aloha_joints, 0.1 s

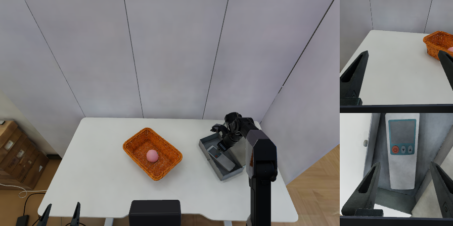R joints 2 137 -112 57 9 -37, 444 -296 101, 17 15 -97, 64 -77 -1, 68. L joints 1 0 -1 -1 3 -4, 119 343 224, 100 7 4, 7 -100 6, 97. Camera -60 -27 898, 69 1 -73, 1 -100 0
[0.015, 0.000, -0.022, -0.017, 0.047, -0.063, 1.00, 0.030, 2.390, -1.946, 0.987, 0.160, -0.649, 0.70]

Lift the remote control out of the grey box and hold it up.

[0.015, 0.000, -0.022, -0.017, 0.047, -0.063, 1.00, 0.034, 2.466, -2.041, 1.034, 0.159, -0.664, 0.70]
